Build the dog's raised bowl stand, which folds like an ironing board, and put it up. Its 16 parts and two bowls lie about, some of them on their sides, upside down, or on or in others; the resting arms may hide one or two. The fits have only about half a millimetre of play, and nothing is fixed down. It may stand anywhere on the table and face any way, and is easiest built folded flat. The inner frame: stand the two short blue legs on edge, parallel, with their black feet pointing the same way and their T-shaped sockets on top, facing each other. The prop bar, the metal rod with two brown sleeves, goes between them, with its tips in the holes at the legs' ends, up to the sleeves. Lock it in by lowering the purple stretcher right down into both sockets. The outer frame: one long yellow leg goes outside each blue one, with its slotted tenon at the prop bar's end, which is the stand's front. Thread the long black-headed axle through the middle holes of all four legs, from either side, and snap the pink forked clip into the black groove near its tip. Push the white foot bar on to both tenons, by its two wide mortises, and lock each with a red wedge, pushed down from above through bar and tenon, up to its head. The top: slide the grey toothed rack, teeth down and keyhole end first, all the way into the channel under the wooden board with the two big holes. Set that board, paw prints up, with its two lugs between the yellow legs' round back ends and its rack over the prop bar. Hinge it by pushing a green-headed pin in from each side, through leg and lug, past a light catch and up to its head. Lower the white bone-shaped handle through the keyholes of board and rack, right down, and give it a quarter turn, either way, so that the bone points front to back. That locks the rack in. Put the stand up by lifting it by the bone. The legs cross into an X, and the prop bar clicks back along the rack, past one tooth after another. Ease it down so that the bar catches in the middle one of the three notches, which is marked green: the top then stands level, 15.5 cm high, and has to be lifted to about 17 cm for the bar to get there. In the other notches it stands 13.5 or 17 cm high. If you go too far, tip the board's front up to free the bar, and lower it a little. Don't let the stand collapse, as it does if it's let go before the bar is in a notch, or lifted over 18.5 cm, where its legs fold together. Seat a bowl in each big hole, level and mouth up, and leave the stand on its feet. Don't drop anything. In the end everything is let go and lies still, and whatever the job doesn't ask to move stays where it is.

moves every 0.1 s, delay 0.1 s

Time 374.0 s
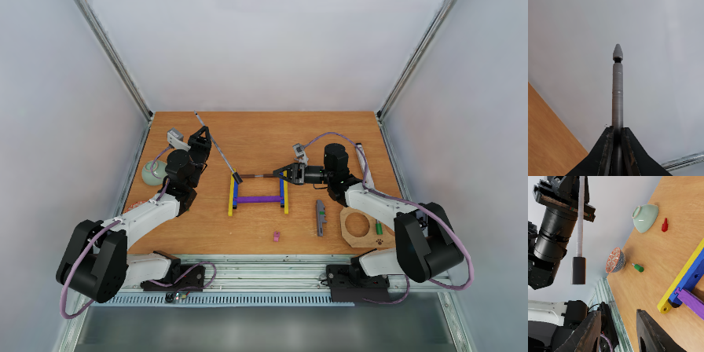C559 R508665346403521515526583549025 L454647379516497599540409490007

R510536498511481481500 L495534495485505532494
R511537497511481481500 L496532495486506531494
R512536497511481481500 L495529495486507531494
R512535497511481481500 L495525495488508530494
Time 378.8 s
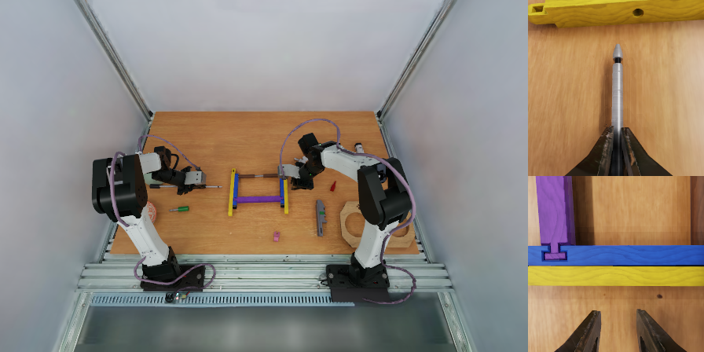C559 R529708356464593502502499600025 L442713360567574508500511401007

L510507480487499494494
L509506481488499495494
L507503485490499496494
L504500489494499497494
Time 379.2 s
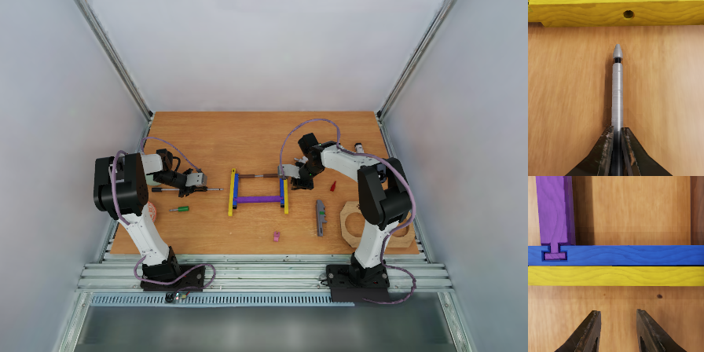C559 R529708356464593502502499600025 L444715357570572503501503400007

L502498494497499498494
L501499497
hold
L499499502
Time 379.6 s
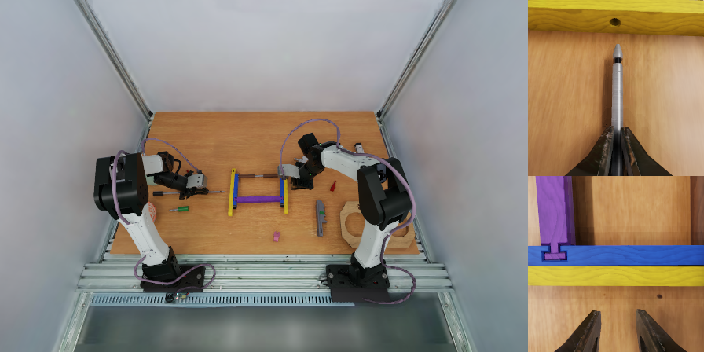C559 R529708356464593502502499600025 L445715355571570501502499400007

L498499502
L499499502
L499499502
L499499502
L499499502
L499499502
L499499502
L499499502
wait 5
R500507500
R499513501500501501500
R498520501
R497525499
R499524496
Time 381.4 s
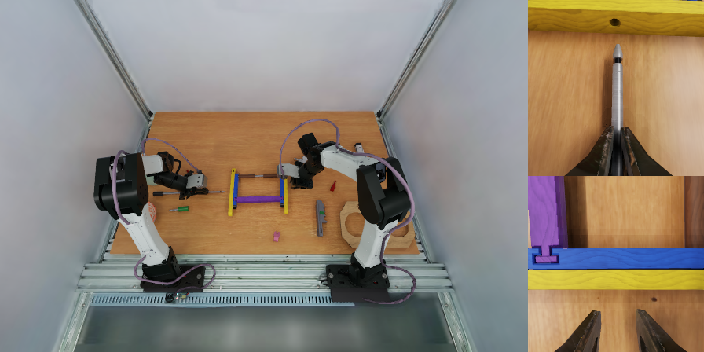C559 R528710358463593503503497600025 L445715355571570501502499400007

R498520494 L504500502
R497515495 L507499502
R497513495 L509499503501501501494
R498513493497501500500 L509499502
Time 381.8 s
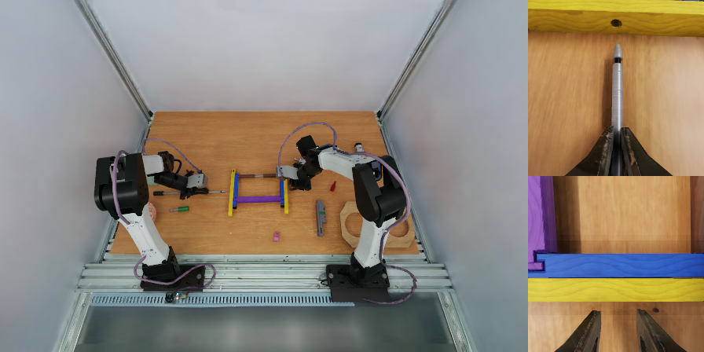C559 R527713358463593504502497600025 L446715355571570500501500400007

R499513493497501499500 L508499502
R498512493497502499500 L508499502
R497511494497501500500 L508498503
R498510494 L507498502
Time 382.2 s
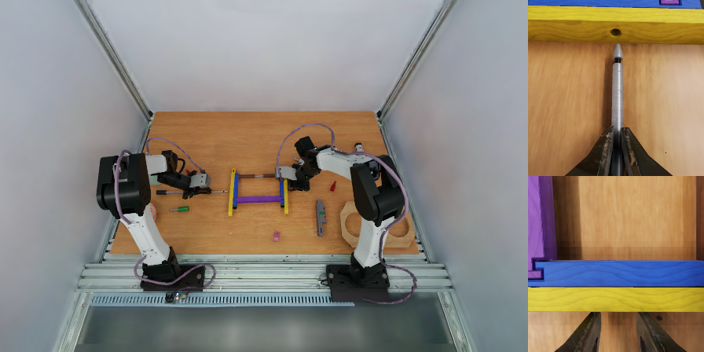C559 R526714358463593503502498600025 L449715356571571500500500400007

R499510496 L505498501
R499508496 L502498501
R500508496 L501498500
R500507496 L501498499
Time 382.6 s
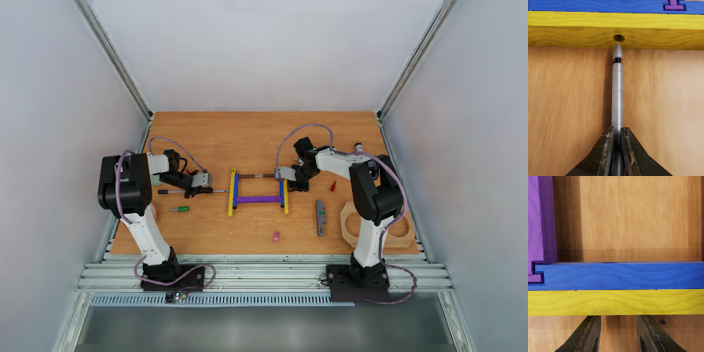C559 R526714358463593502502499600025 L450715356571571500500500400007

R499507496 L501498499
R500507496 L501498499
R500506496 L501500498
R500505496 L501501497
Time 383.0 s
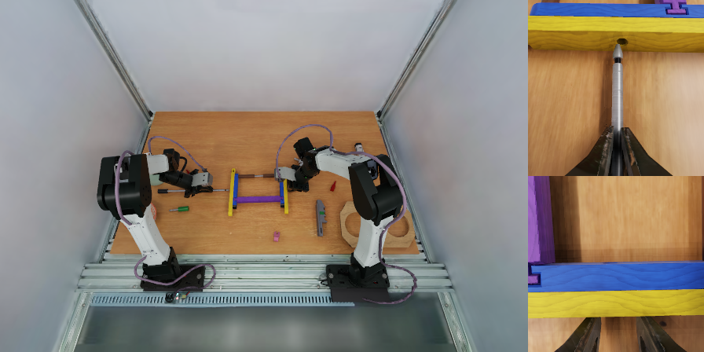C559 R526715358463593502503499600025 L450714356571571501501501400007

R500502497 L500502497
R500500498 L500501499
hold
hold
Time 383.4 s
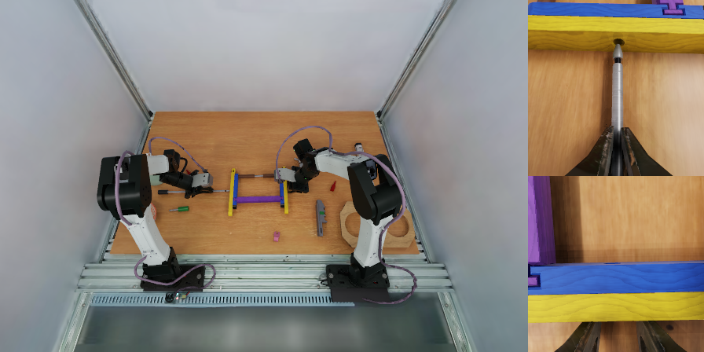C559 R525716357463593501503500600025 L450714356571571500501500400007

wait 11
L501500500
L502500500
L503501500
L503501501
L503501501
L503501501
L503501500
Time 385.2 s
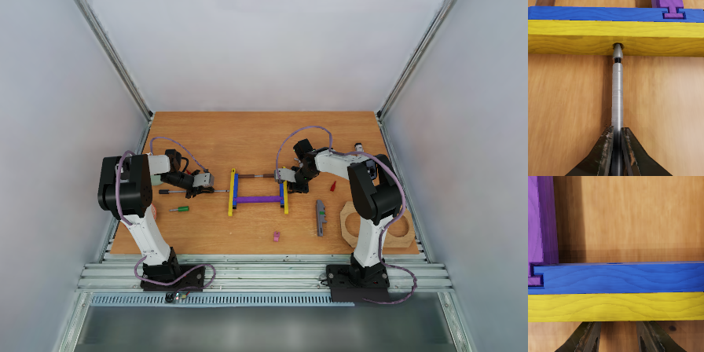C559 R525716357463593501503500600025 L451715356571571500500500400007

L503501500
L503501500
L503501499
L504501499
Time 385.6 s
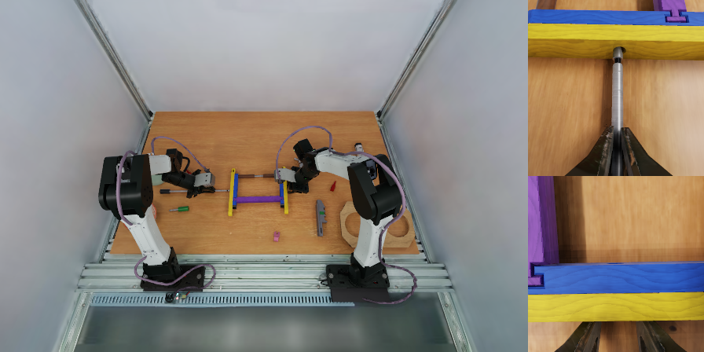C559 R525716357463593501503500600025 L452715356571571500500500400007

L505501499
L506501499
L506501499
L506500498
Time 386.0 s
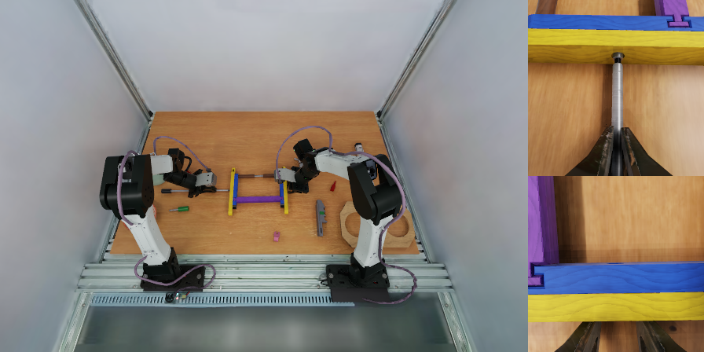C559 R525716357463593501503500600025 L454715356570571500500500400007

L506500498
L506500498
L506500498
L506500498
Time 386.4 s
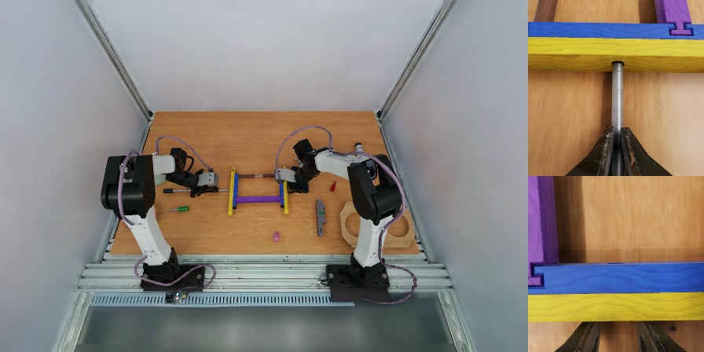C559 R525716357463593501503500600025 L456715357570571500500500400007

L506500498
L504500499
L503500499
hold
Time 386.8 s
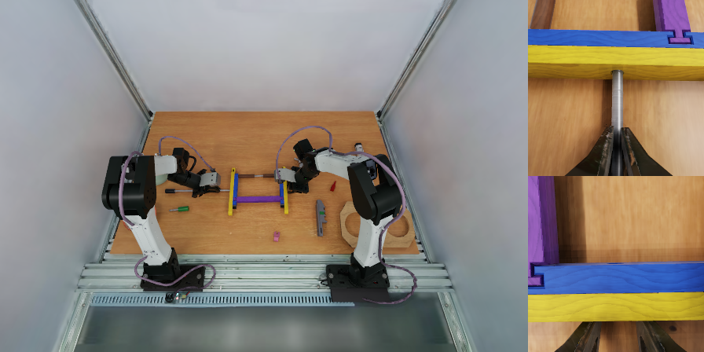C559 R525716357463593501503500600025 L457715356570571500500499400007

hold
hold
hold
hold
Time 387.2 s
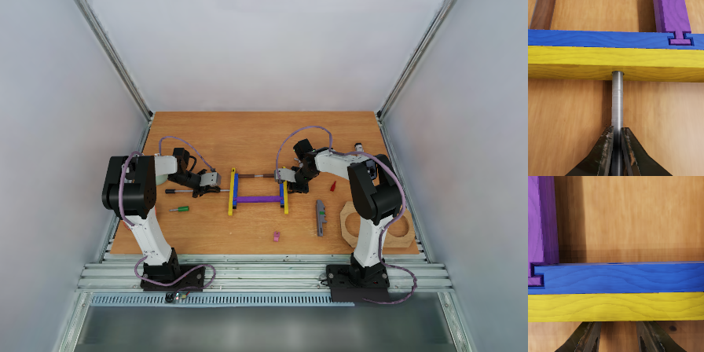C559 R525716357463593501503500600025 L457715356570571500500499400007

hold
hold
hold
hold
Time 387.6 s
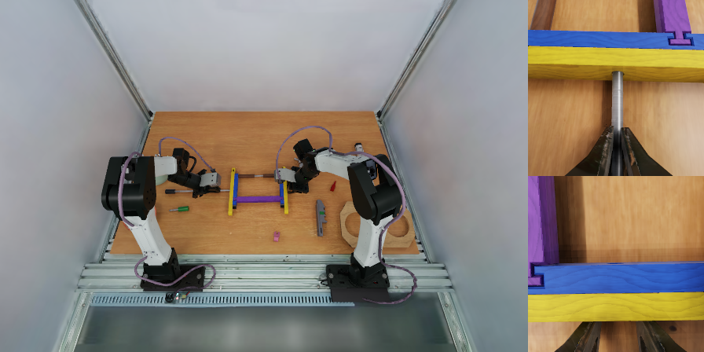C559 R525716357463593501503500600025 L457715356570571501501500400007

L505500500
L510500500
L514500500
L515500500
L509500501
L508500501
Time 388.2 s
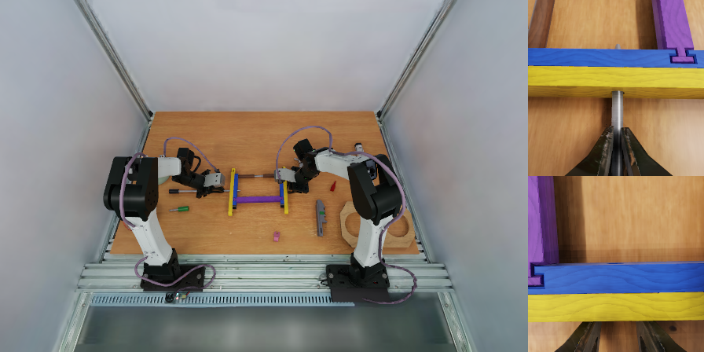C559 R525716357463593501503500600025 L462715356570571500500500400007

L507500502
L509500501
L510500501
L509500501
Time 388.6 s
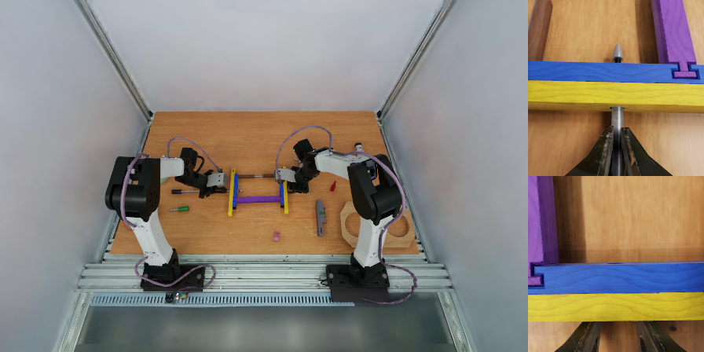C559 R525716357463593501503500600025 L465715356570571500500499400007

L508500501
L505500502
L502500502
hold
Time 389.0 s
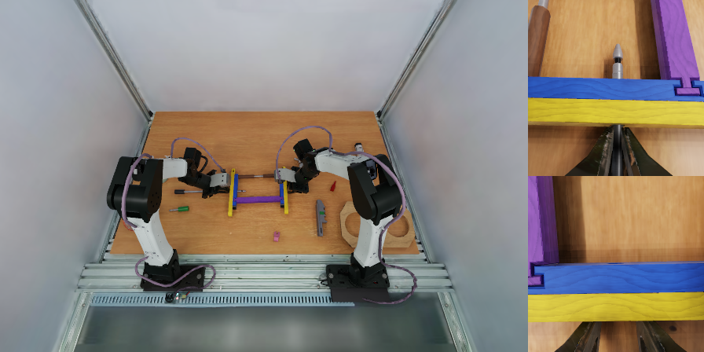C559 R525716357463593501503500600025 L467715356570571500500499400007

hold
hold
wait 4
L500500502501500501540
L500500502501500501540
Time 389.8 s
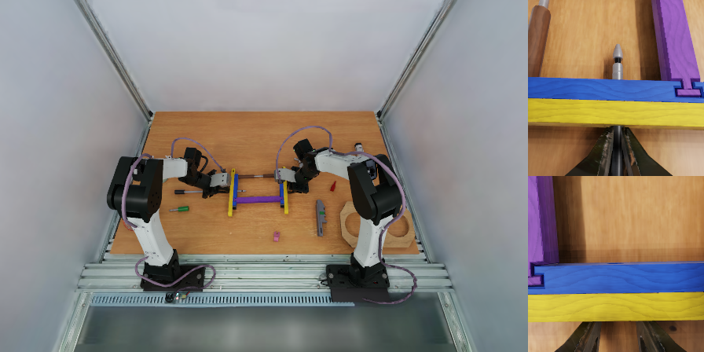C559 R525716357463593501503500600025 L467715356570571500501499400010

L500500501501500501532
hold
hold
hold
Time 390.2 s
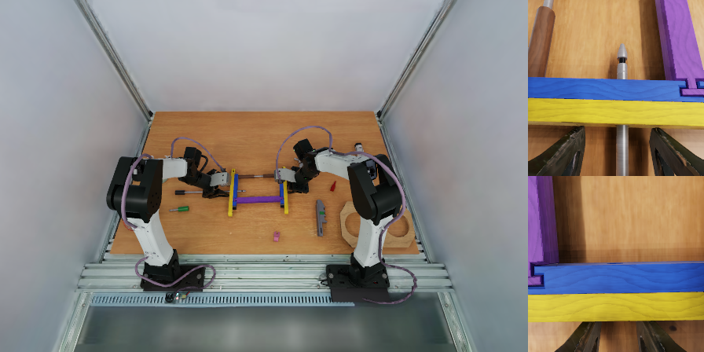C559 R525716357463593501503500600025 L467715356570571501501500400046

hold
L495500499499500508500
L491500498499500515500
L484498499499500520500
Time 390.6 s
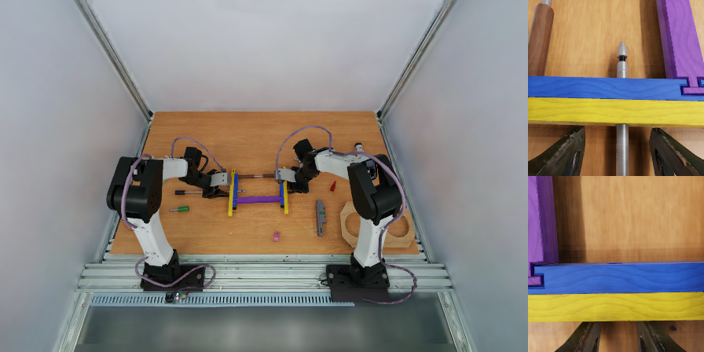C559 R525716357463593501503500600025 L466715356566575501500501400046

L479496501499500523500
L466497503499499517500
L456500501499499512500
L463502498498500506500
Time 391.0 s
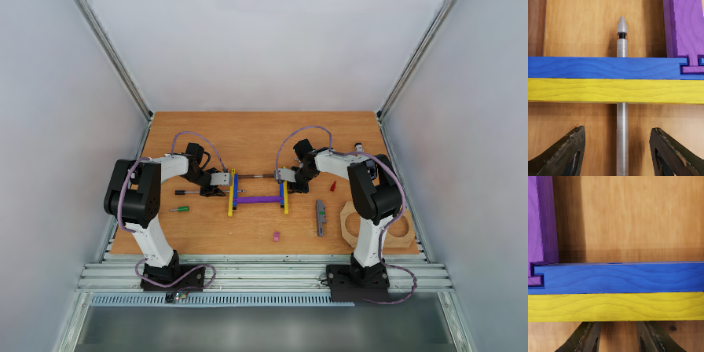C559 R525716357463593501503500600025 L461714356554584501500501400046

L458501499499501504500
L459500498499503502500
L468499498500504501500
L463500499500503501500
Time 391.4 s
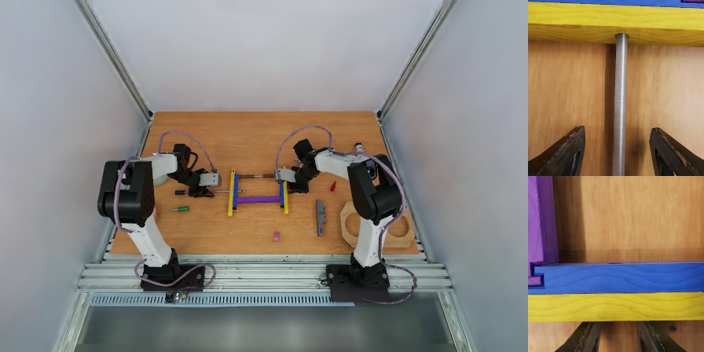C559 R525716357463593501503500600025 L448714356551586502503501400046

L462501497499504501500
L470502497498504500500
L464503497498503500500
L464506494497504500500
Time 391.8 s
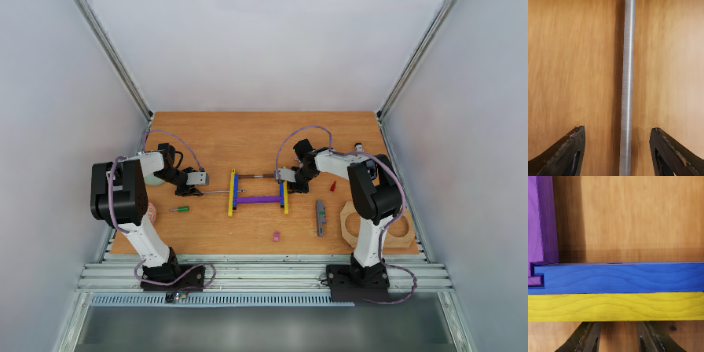C559 R525716357463593501503500600025 L438713357550586505503504400046

L471508493495504500500
L469508493495503500500
L474508493495504499500
L475508492496504499500
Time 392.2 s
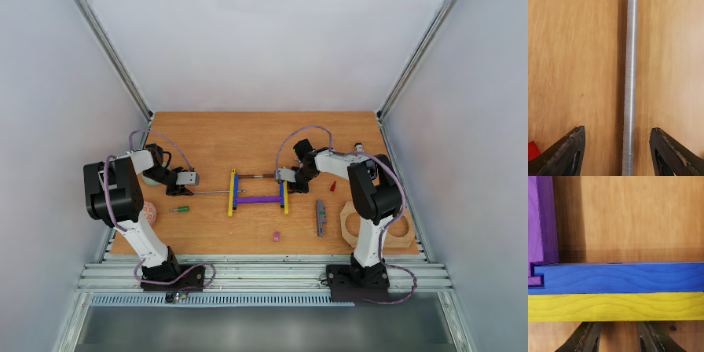C559 R525716357463593501503500600025 L429713357550587504502503400046

L478508492496503499500
L482508492495503499500
L485508493495503499500
L486508494495503498500
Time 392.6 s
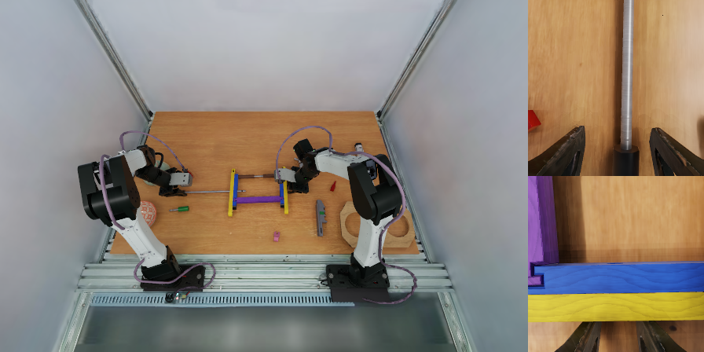C559 R525716357463593501503500600025 L424713357549587504502504400046

L487509493495502498500
L488509493495502498500
L488508493495502498500
L488508494496502498500
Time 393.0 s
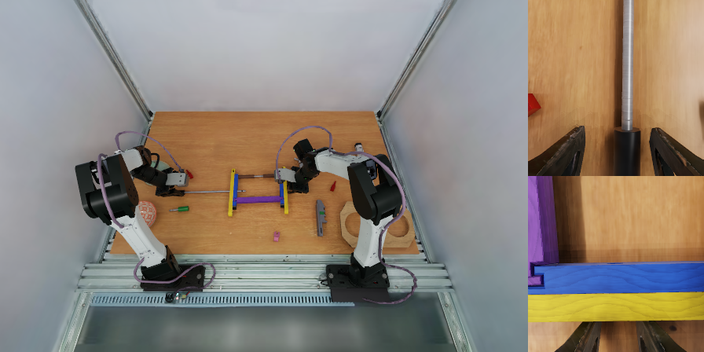C559 R525716357463593501503500600025 L420714357549587504501504400046

L490508494496502498500
L493508493495501498500
L496507493495501498500
L497507494495501498500
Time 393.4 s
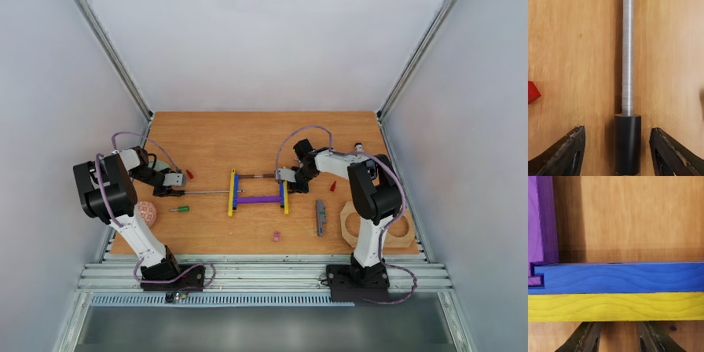C559 R525716357463593501503500600025 L419714357549587504501504400046

L497507494495501499500
L497507494495501498500
L498506494496501499500
L499504495497501499500
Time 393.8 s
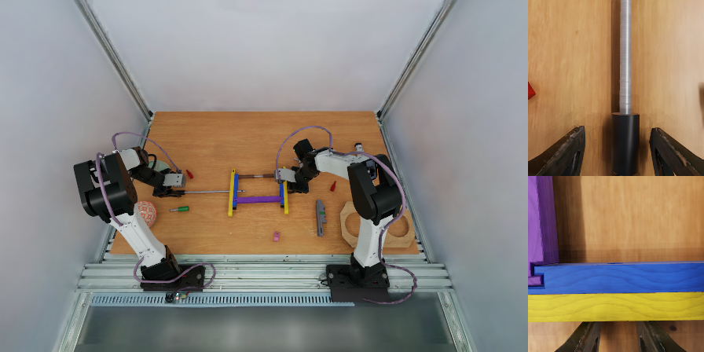C559 R525716357463593501503500600025 L418715356550587502500502400046

L500501497
hold
hold
hold
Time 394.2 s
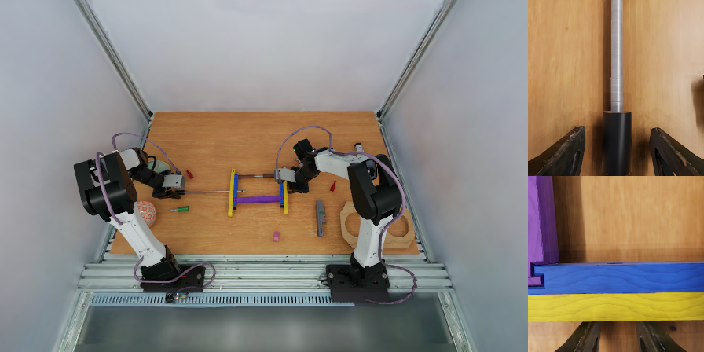C559 R525716357463593501503500600025 L418716355551586499499500400046

hold
L500500501500500500460
L500500501500500500460
L500500501500500500471
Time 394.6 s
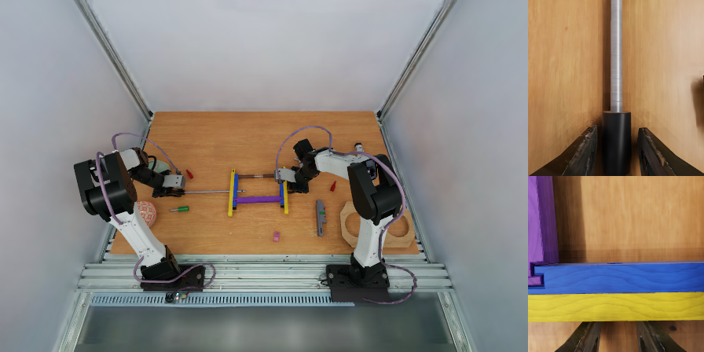C559 R525716357463593501503500600025 L418716355551586499499500400023

L500500500500500500484
L500500500500500500484
L500500500500500500484
L510499499500499500490
L519498499500499501490
L527497498
L533497498501498502490
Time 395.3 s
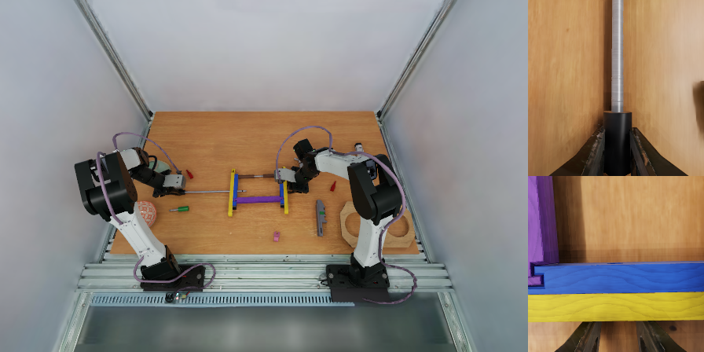C559 R525716357463593501503500600025 L419716355551586499500499400017

L534497498501497502490
L532497499502497502490
L531497500502498501490
L530497500502498501490
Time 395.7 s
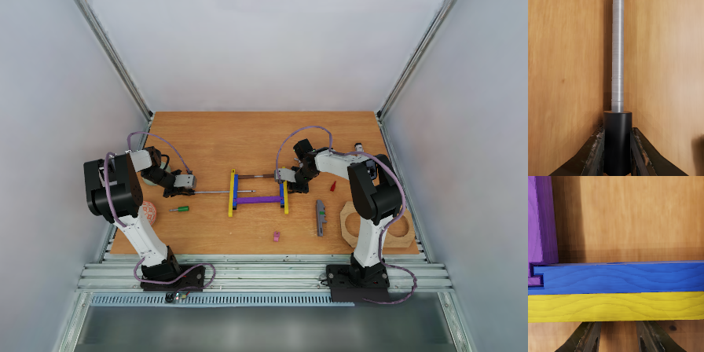C559 R526716357463593501503500600025 L430716355550587499500498400017

L530497501502498501490
L528496501502498501490
L522496501502498501490
L518496500502497501490
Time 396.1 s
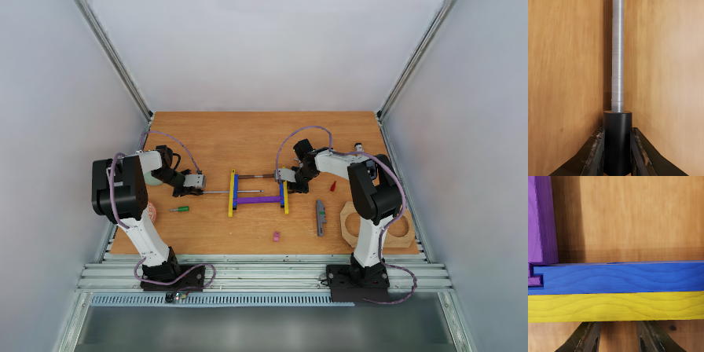C559 R526716357463593501503500600025 L438716355550587498499498400018

L516497500502497501490
L515497501503497501490
L514497502503498501490
L510497501503498501490
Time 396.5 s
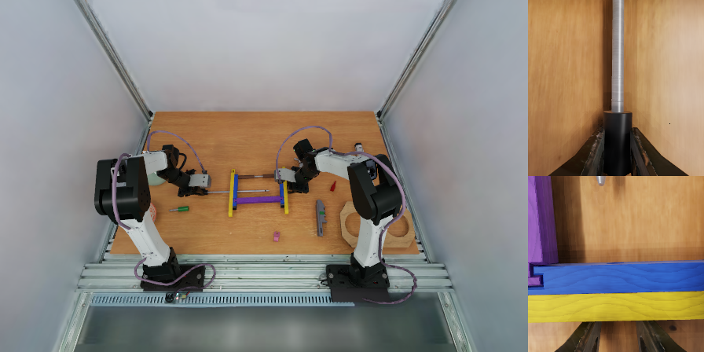C559 R526716357463593501503500600025 L442716355550587498500497400018

L509497501503498501490
L509497502504498501490
L511497502504499501490
L511497502504499501490
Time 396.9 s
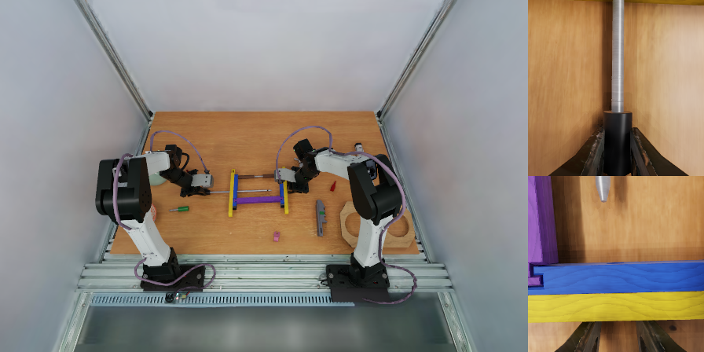C559 R526716357463593501503500600025 L444716355550587497501497400018

L508497502504499501490
L505497502504498501490
L503497502504498501490
L503497501504498501490
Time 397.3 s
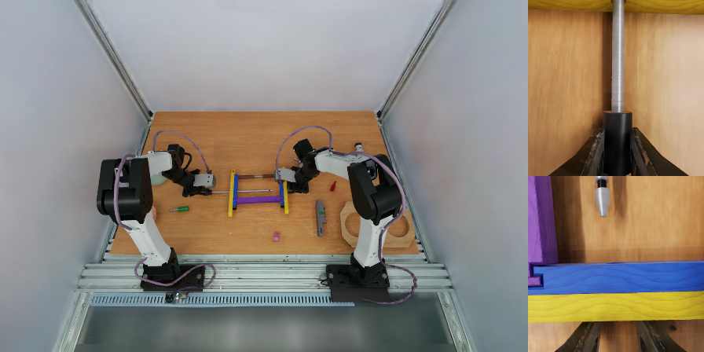C559 R526716357463593501503500600025 L446716355550587497501497400018

L503497501504499501490
L503497501503499501490
L501498503
L500498502
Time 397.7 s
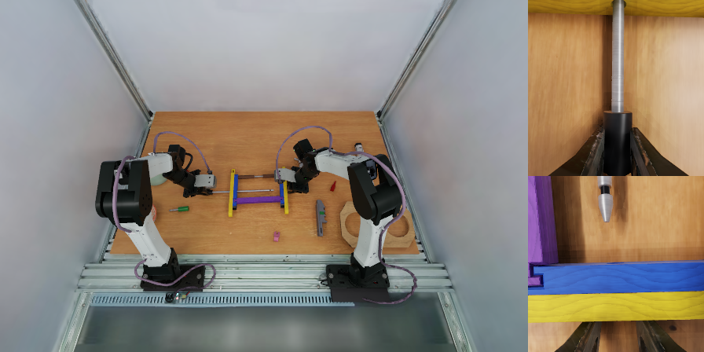C559 R526716357463593501503500600025 L446715355548587500501499400018

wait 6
L505499501
L508500501
L510500501
L509500501
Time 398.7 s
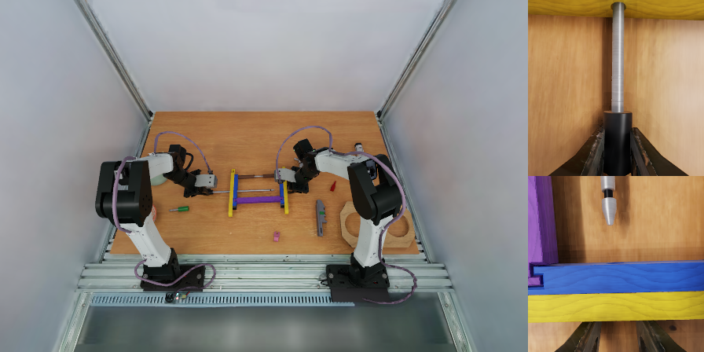C559 R526716357463593501503500600025 L447715355548588500502499400018

L509501501
L509501500500499501490
L510501500
L507501500
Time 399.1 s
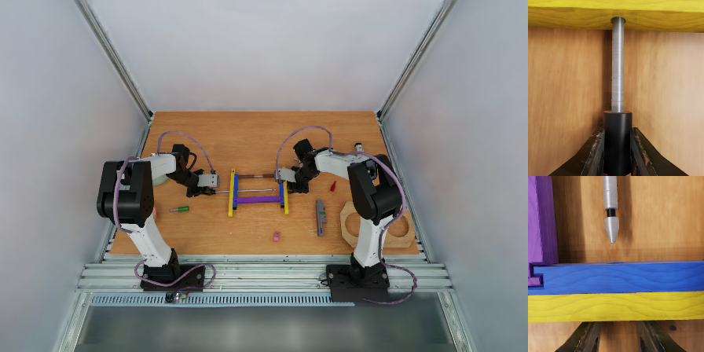C559 R526716357463593501503500600025 L450715355548588501502500400018

L504501500
hold
hold
hold
